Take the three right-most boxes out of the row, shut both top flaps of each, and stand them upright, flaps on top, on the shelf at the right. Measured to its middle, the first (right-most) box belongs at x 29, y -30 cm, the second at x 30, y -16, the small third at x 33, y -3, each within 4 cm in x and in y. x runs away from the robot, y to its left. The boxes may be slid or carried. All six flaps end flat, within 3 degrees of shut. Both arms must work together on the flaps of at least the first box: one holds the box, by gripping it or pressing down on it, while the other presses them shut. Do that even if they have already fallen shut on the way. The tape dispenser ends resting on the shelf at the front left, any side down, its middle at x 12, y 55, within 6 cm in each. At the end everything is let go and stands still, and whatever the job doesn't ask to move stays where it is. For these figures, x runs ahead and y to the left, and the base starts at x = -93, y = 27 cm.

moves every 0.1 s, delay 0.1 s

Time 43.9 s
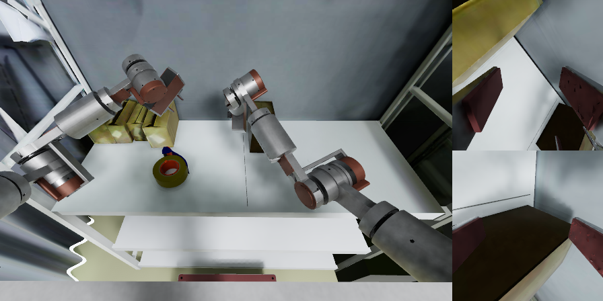C548 R519642417520575563500435576084e551604305 L446622416507580560564450559054e383594324 E500548

R518517499500502500500 L470498506501514521500e497499499
R522514499500503500500e516513501 L470499505501513521500e500507498
R523511499500502500500e518513502 L472501505501513520500
R535507499 L472500506501513520500
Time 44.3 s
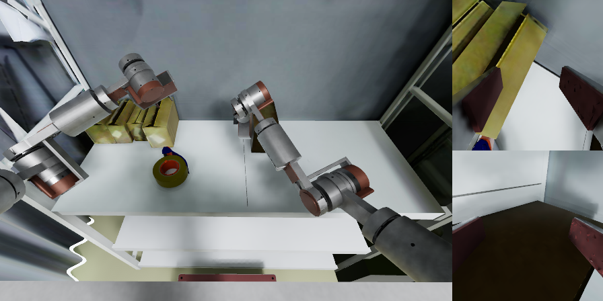C548 R526650417522575563502435576084e556612304 L434621419494579561588475541054e381592324 E500548

R545504499 L473499505501512520500e496506497
R553503499 L479498504501509515500e502515495
R557502499 L485501502500506510500
R560502499 L492501501500504506500
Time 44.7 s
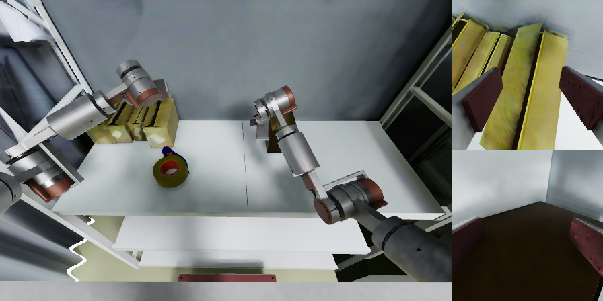C548 R546651417522574563502435576084e568621303 L423622421484575564597499526054e378594323 E500548

R560501499e542517498 L498500501e506511497
R559501498e542514498 Le510513497
R560501499
R559501499
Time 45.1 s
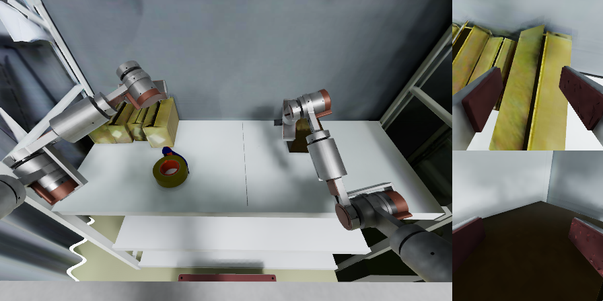C548 R571651416522575563502435576084e585628301 L422621422483574565597502523054e379597322 E500548

R559501499
R560501499500500499500 Le505506499
R559500498 Le506507498
R560500498
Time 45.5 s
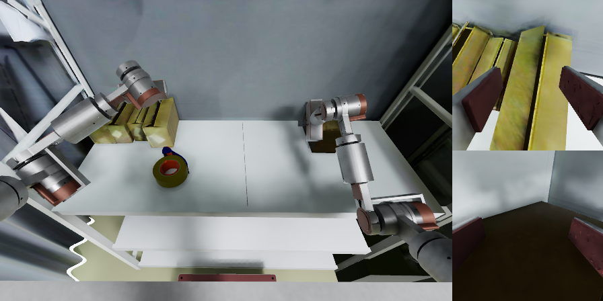C548 R596651416522575563502436576084e600632299 L422621422483574565597502523054e380598322 E500548

R559500499
R558500499
R556500498
R546500499500500500500
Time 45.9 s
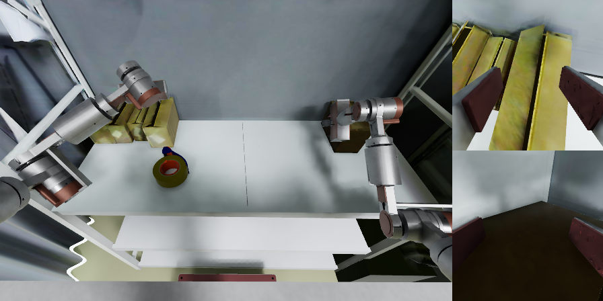C548 R617651416522575563501435576084e613633297 L422621422483574565597502523054e381598321 E500548

R536500499
R528499499
R522499499
R507499499
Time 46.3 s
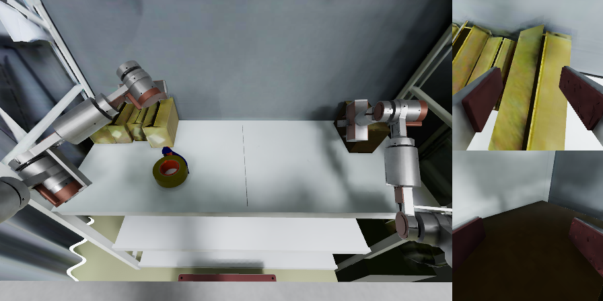C548 R635651415522575563501435576084e622632295 L422621422483574565597502523054e381598321 E500548

R493497498
R489497498
R489497499
R494498499
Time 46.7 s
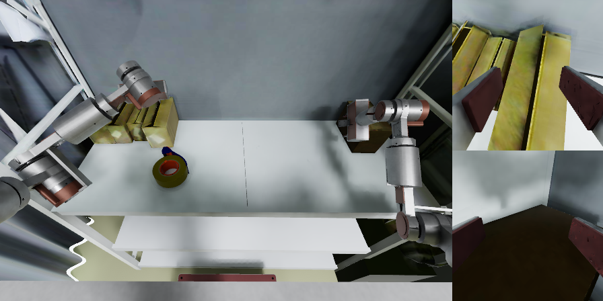C548 R634650415522575563501435576084e622632295 L422621422483574565597502523054e381599321 E500548

R498499500 Le503503499
Le503504499
hold
hold
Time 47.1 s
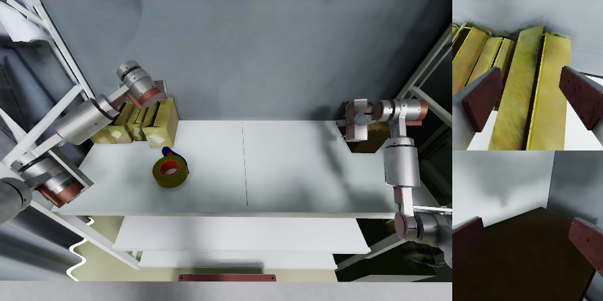C548 R632650414522575563501435576084e621632295 L422621422483574565597502523054e382599321 E500548

hold
R498488499 L500507506
R496477498 L501515513
R494461499 L502518514500501499500
R492449498 L502519514
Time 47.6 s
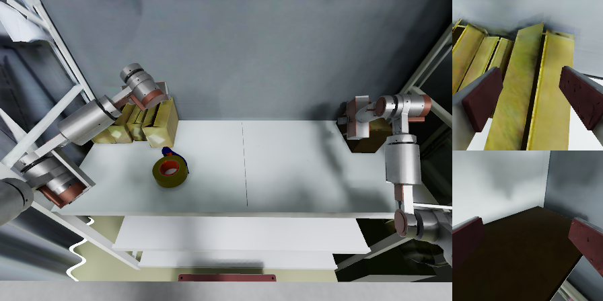C548 R631644413523575562502436577084e621630297 L422625425483574565597502523054e383600321 E500548

R488449498 L501517508
R484453499 L501513503
R475466499 L500512501
R466477499 L500512500
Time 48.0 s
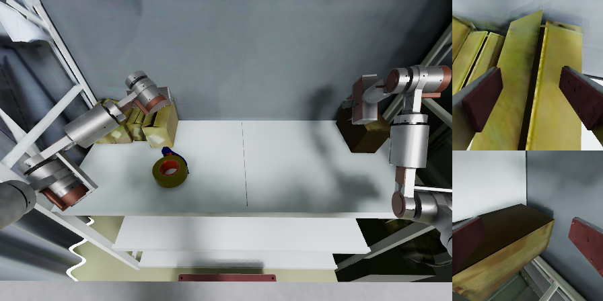C548 R625624413523575562502436577084e618622305 L422632428484574565597502523054e384602320 E500548

R453489498 L500507500
R443496498
R437499498500499501500
R433499499
